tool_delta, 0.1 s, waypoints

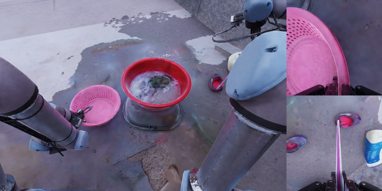R 528 412 638, 48 88 1, 32 -19 93, 13. L -364 801 437, 16 93 33, -39 37 -85, 5. Camera 883, 0 78 62, 100 1 0

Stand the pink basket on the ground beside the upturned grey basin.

R490423484502499498487 L500500500501500500495
